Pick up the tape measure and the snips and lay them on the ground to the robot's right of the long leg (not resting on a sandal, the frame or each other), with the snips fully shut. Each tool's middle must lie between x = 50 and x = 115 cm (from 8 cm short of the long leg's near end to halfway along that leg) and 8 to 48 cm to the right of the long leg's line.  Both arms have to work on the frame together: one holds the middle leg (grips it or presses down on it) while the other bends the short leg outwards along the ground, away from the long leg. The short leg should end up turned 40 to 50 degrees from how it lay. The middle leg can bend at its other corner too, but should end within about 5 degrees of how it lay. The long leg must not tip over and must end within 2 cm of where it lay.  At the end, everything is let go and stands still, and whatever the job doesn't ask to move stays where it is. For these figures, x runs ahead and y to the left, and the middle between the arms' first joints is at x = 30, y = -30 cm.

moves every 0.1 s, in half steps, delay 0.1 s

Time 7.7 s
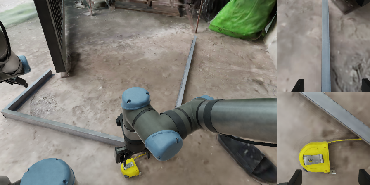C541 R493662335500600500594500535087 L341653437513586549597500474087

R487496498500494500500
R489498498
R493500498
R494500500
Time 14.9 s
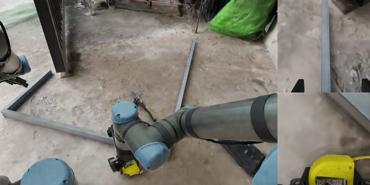C541 R487673334501600500591500542063 L341653437513586549597500474087

R520396502
R530402502
R534424501
R528440503
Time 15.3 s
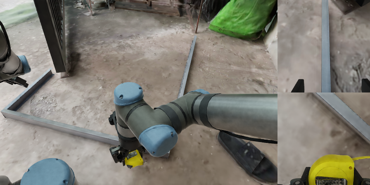C541 R490655334500600500591500542063 L341653437513586549597500474087

R515470501
R505486502
hold
hold
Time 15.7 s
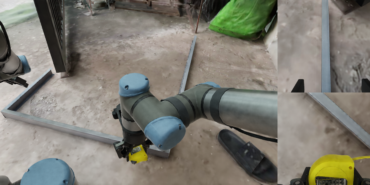C541 R493650334500600500591500542063 L341653437513586549597500474087

R515502507
R557508518
R615516528
R664526528
R689534515
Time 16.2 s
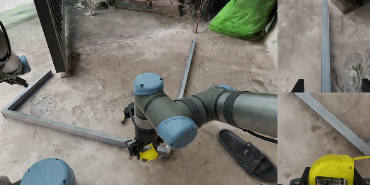C541 R506652337500600500591500542063 L341653437513586549597500474087

R695540496
R683542479
R658542467
R618536463
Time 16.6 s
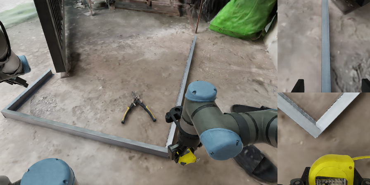C541 R540659336500600500591500542063 L341653437513586549597500474087

R573524473
R531510487
R508502497
hold
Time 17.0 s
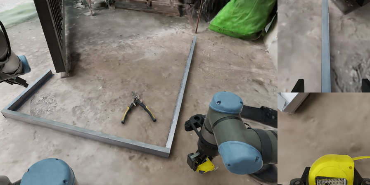C541 R553663332500600500591500542063 L341653437513586549597500474087

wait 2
R500510500
R500518500
R500524500
R500522500
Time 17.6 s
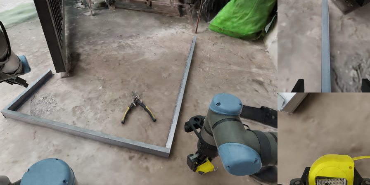C541 R553665332500600500591500542063 L341653437513586549597500474087

R500522500
R500520500
R500514500
R500512500
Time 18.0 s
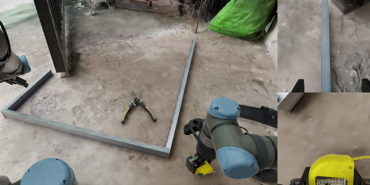C541 R553669332500600500591500542063 L341653437513586549597500474087

R500512500
R500514500
R500512500
R500510500
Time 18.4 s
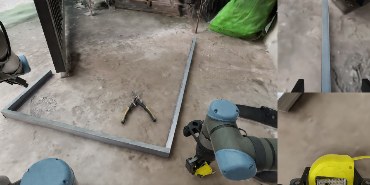C541 R553671332500600500591500542063 L341653437513586549597500474087

R499510498
R499508498
R500508500
R500506500
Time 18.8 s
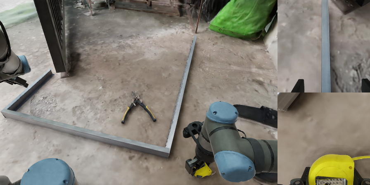C541 R553672332500600500591500542063 L341653437513586549597500474087

R500506500
R500506500
R500506500
R500506500
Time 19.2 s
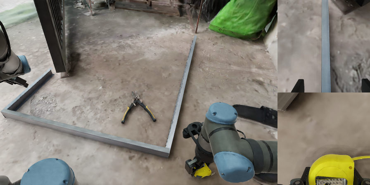C541 R553673332500600500591500542063 L341653437513586549597500474087

R500506500
R500506500
R500506500
R500506500
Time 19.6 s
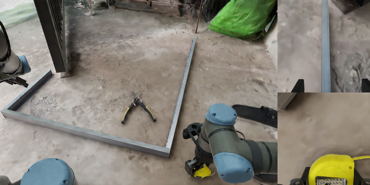C541 R553674332500600500591500542063 L341653437513586549597500474087

R500508500
R500506500
hold
hold
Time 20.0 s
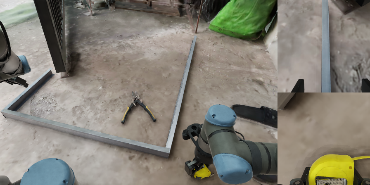C541 R553676332500600500591500542063 L341653437513586549597500474087

hold
hold
R500500500498502501525
R500500500498502501525
R500498500498500501525
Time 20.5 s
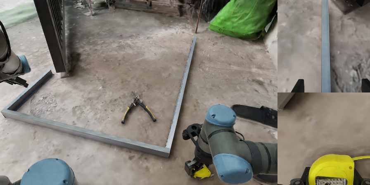C541 R553676332500600500591500542066 L341653437513586549597500474087

R500498500501500502519
R500472500500500500506
R500446500
R496410508500502500500
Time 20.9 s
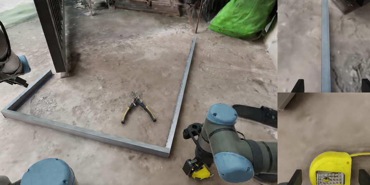C541 R553673332500600499591501541087 L341653437513586549597500474087

R494396513500506500500
R488406519500510500500
R486428520500512500500
R492464513500508500500
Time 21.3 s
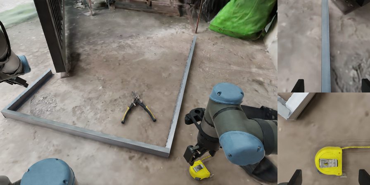C541 R552656334500600499593500538087 L341653437513586549597500474087

R496484508
R500500500
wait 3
R498496507
R493488528500502500500
R484480558500504500500
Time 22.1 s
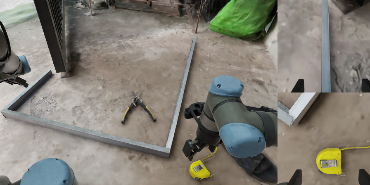C541 R551653336500600500594500535087 L341653437513586549597500474087

R476472589500508500500
R464470616500510500500
R451472640500512500500
R437480655500512500500
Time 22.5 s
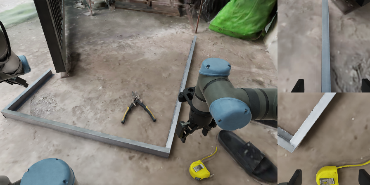C541 R546648354500600500595500530087 L341653437513586549597500474087

R424492666500512500500
R410506669500514500500
R398520669498514501500
R390534659498514501500
